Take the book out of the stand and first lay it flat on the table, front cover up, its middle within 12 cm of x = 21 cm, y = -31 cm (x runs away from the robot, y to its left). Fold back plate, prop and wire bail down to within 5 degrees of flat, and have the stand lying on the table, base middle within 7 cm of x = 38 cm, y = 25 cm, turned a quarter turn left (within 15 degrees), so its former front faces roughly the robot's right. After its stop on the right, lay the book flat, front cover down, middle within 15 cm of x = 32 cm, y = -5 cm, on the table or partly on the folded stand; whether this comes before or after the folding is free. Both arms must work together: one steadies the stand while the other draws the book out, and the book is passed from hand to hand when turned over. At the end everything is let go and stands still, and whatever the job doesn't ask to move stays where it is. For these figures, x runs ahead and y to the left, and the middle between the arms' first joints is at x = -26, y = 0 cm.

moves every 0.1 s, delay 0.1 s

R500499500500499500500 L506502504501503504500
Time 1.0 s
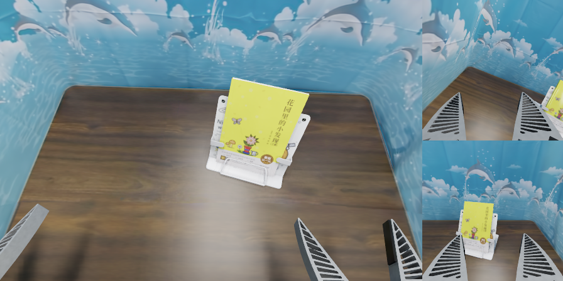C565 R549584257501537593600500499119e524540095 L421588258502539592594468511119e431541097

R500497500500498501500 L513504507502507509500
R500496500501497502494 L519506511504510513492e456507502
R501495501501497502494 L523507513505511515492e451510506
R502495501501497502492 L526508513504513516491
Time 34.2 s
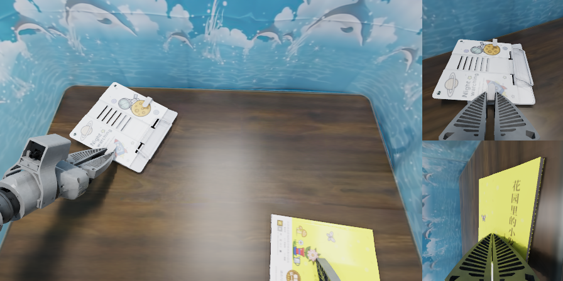C565 R562641237502551586499586449000e537547097 L428632302516575564594509467015e407581173

R500507474 L483500504500482497490e544508504
R501507474 L488502504500486497490e542506503
R501507473 L496504504500490496490
R501507473 L498507504500494497490
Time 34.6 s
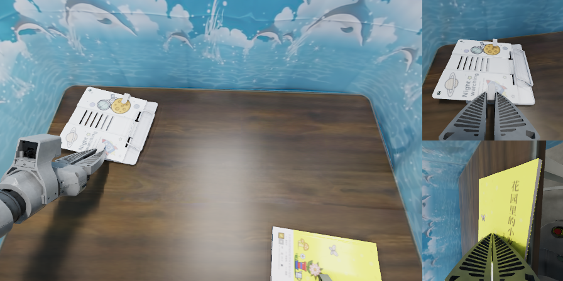C565 R561641230502551586499586449000e536542094 L423633303506575566599506485015e419583173

R501507474 L497509503500496498490
R500507474 L498507501
R500507474 L501504501501500498490
R500507476 L501505500500500497490
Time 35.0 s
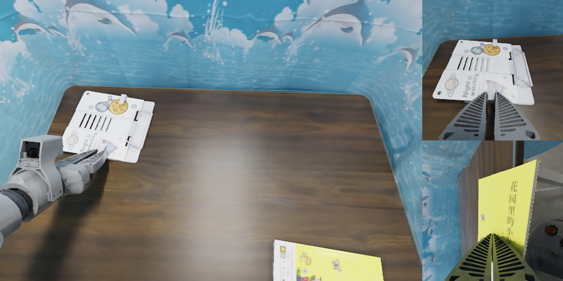C565 R561641222502551586499586449000e535537092 L422636304504575566599503490015e424584173

R500506477 L501506499
R501506482 L501504499500500499508
R501505487 L501501499
R500493491 L501500498499500499518
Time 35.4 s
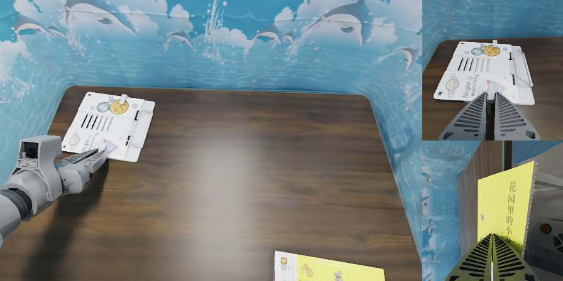C565 R561641216502552586499586448000e534532090 L422636304506574567599501490015e424584173

R500482493 L501499498499500499517
R491480486503502500514 L499488491500499499510e504500497
R482485476508504500509 L499478483500498499500e504500493
R487495479505504500507 L500485486
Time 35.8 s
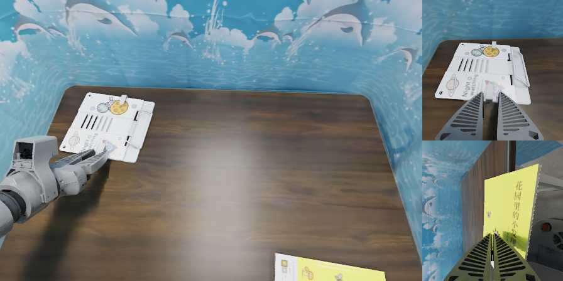C565 R558634212503549587499587451005e531527088 L422633302507575566599500490030e424584173

R489501478505504499508 L501494496500494494500
R482500474509504499508 L502497503501490490500
R485503476506504500505 L505496505501491491500
R486504478506504500512 L509496508501492490495
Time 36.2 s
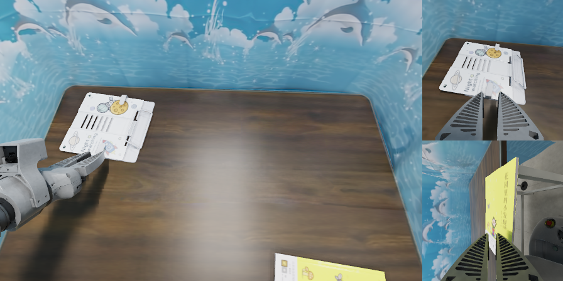C565 R552633202508540591497592460015e523524089 L423631300508574567600491498030e430583172

R481502475509504499512 L507498509501490488495
R484504480507503499506 L508499508501492490500
R489517490504502499519 L510498509502491489500
R490528495504502500519e503532511 L509498511502488487500
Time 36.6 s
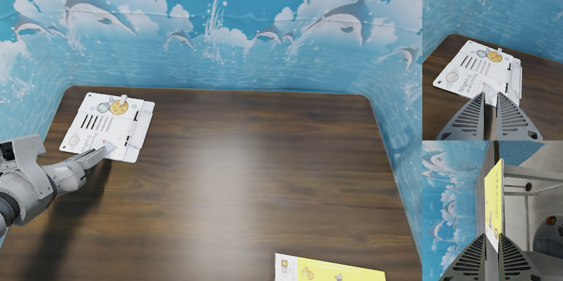C565 R546635193513531594496595469030e518526091 L425630303510572569597477510025e438582175

R492521500504501500510e506525508 L508497509501492491500
R498508504 L504499506500492491475
R500501504 L505499510501489487475
R499499503 L505499510501487486494
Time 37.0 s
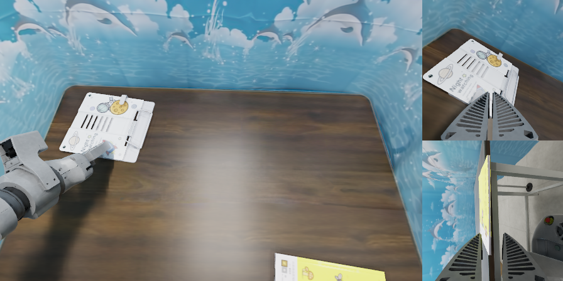C565 R544642192514528595497596472043e519534093 L428629308512568572588459524000e441582175

R499499502 L506499511501487485500
R499499502e507499498 L506500511502486485500
R499499502e508499497 L505501511501485485500e496502489
L503505509500486485500
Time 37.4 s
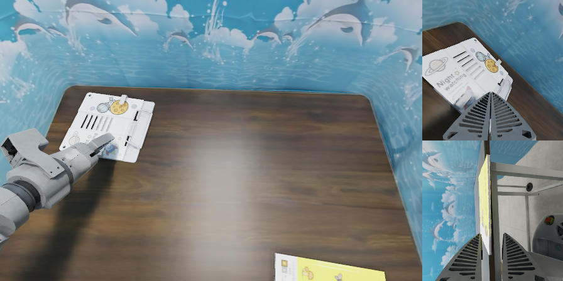C565 R544642193515528595496596472043e520534093 L432627313513564575574443536000e440582174

L502505509500486486500
L506503510501486486500
L507503509501487486500
L506503509501487486500
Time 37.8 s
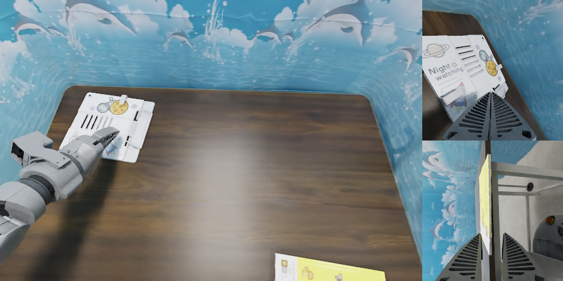C565 R544642193514528595497596473043e521534093 L434627318511561579552429548000e440582171

L506502510501487485500
L505503508501488486500e497501496
L505503506500490489500e497501497
L501504504500491492500
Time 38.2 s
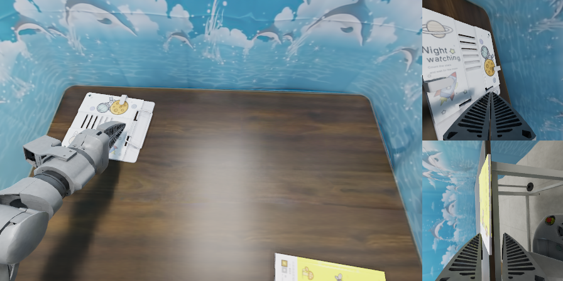C565 R544642193514528595497596473043e521534093 L438627323509557581525420554000e440582170

L500503502500495496500
L504502502500496496500e492502499
Re505498498 L504500504500496494500e489502499
Re505498498 L498504502499495495500
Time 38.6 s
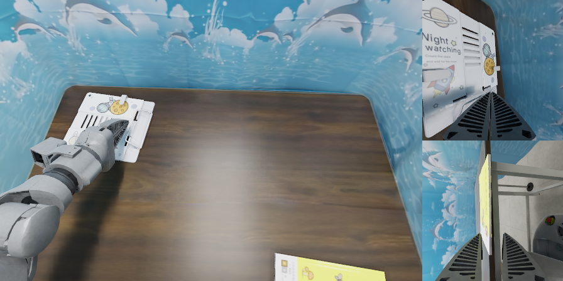C565 R544642193515528595496596473043e521534093 L439627325508556582516418554000e440582170

L500503503500494495500
L503500504501494494500e495501500
L503499503500497496500e490502500
L496504498
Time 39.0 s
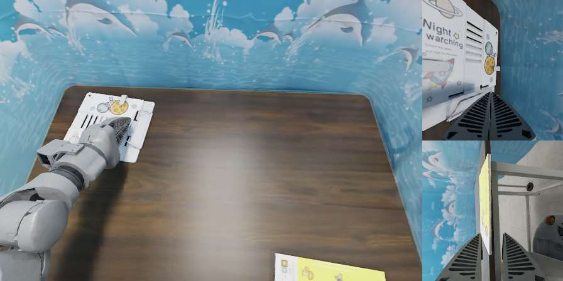C565 R544642193514528595496596473043e522534092 L440626326507555583506417555000e439582170

L498503499
hold
hold
hold
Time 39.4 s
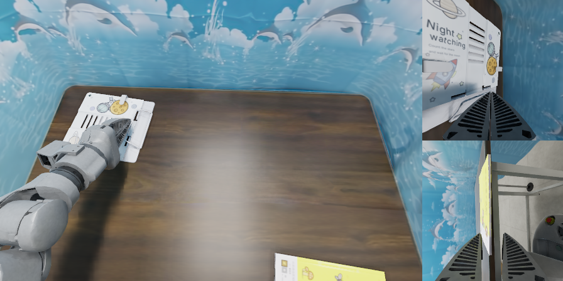C565 R544642193514528595497596473043e522534092 L440628326507556583506417556000e437583170

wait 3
R500500509 L499507499
R501500517 L498515498
R501499522 L497519497e481503495
R501499520 L497519496e476503495
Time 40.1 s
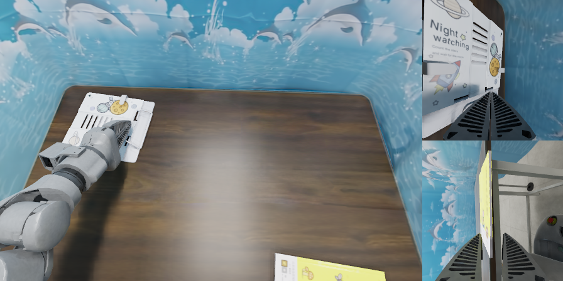C565 R544642197515528595496596472043e522535093 L440631326507556583505417556000e436583170

R500499514 L495515497
R500500512 L498511498
R500500511 L501508499e483501498
R500499510 L501507499e479501498
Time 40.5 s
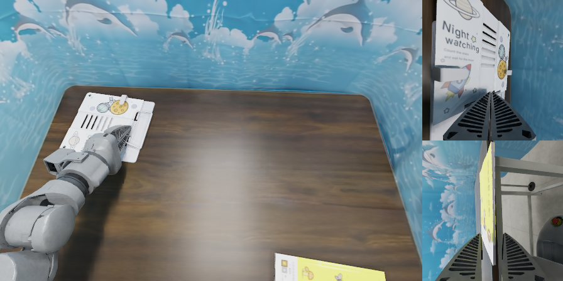C565 R545642202515528595496596473043e522536093 L438636325507556583505417556000e430583169

R500500509 L496507497
R499500507 L499505498
R499499506 L502504499
R499500506 L502504499e486500500
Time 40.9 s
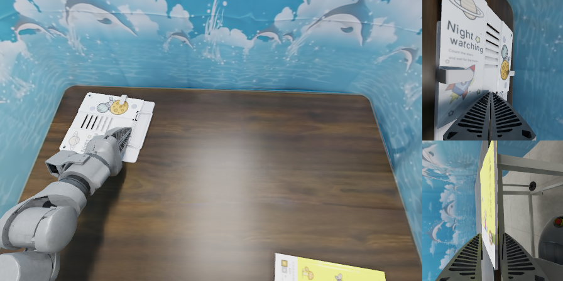C565 R545642205515528595496596473043e522537094 L437638325506556583505417556000e424584169

R499500506 L502505499e484500500
R499500506 L496506498
R499500504499500500460 L498505498
R499500502499500500460 L500505497
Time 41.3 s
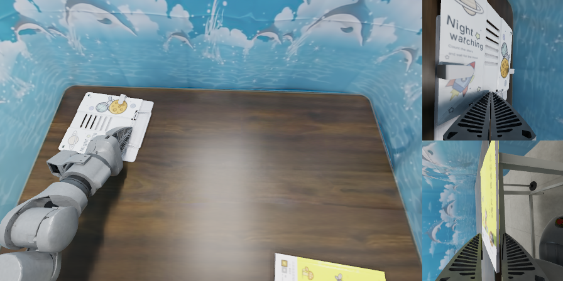C565 R545642207515528595496596473033e522538094 L438638325507555583505417555000e421584170

R499499500500500500476 L500505497
R499501499500500500495 L501505497
R499501499500500500495 L501505497
R499501498499500500495 L501505497
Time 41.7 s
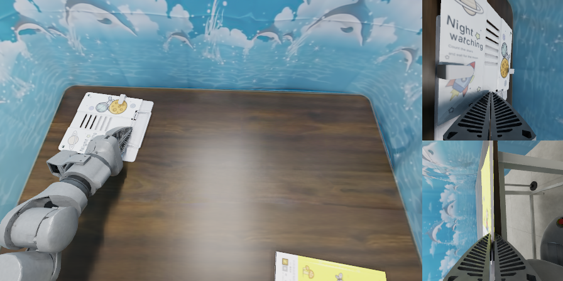C565 R545641208515527595496596473005e522538094 L438638325507555583505417555000e421584169

L501505497
L501505497
L501505497
L501505497
L501505497
L501505497
L501505497
L501505497
L501505497
L501505497
R500488500500499498495 L501506497
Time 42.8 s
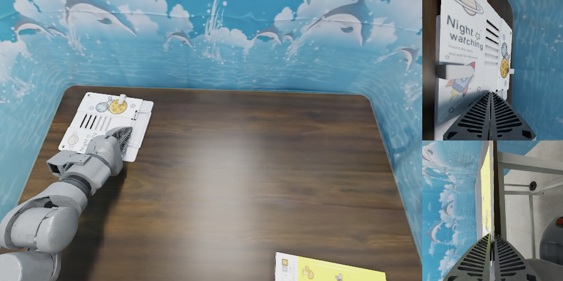C565 R545641208515528595496596472005e522536094 L438638325507555583505417555000e421584169

R500475501500499497495 L501507497
R501466501500498494495 L501508497
R501463501499496491495 L501508497
R502469501499497492495 L501508496
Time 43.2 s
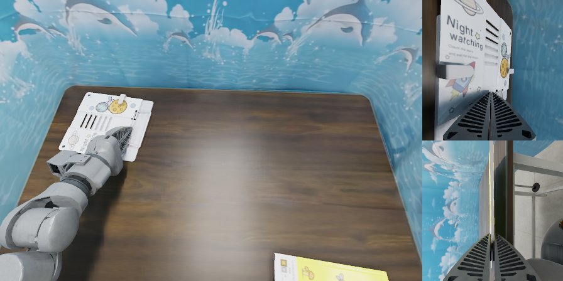C565 R544632208514528595503596471005e522530091 L438638326507555584505416554000e421584169

R501474504499496489495 L501501495e492499498
R499476507499493484495 L501493493e492499496
R499478512499493483495 L501482491500500501514
R498481514499493483495 L504473491501501500506
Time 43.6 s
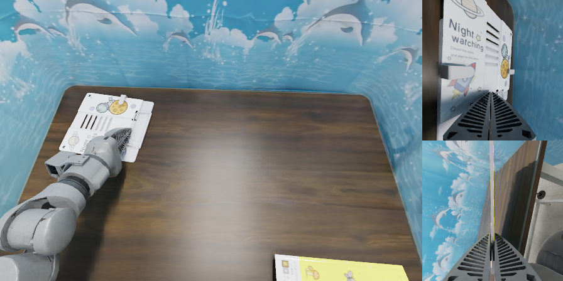C565 R544622211511530595526591468005e522522088 L438635324506556583505417555002e419583168

R497482518500493483495 L508474486502501499505
R497483520500493483495 L512476482503502498500
R496483523500493483495 L518483477503503497506
R495482526500493483495 L520487475504504497506
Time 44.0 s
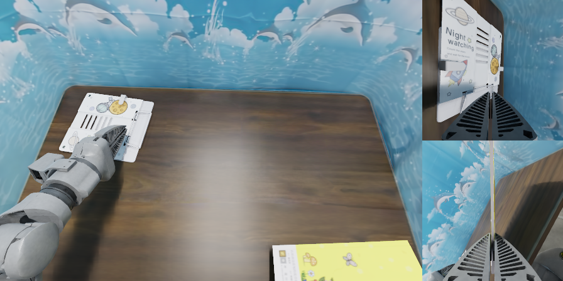C565 R543617218508531595551580470005e521521088 L440625317508553585504415552005e419583160

R494481529501493483495 L521490474504504496509
R493480531502492484495 L521492473504504496507
R492482533501492484495 L522492473504504496510
R491484534501492483495 L522492472504504496507e495491470
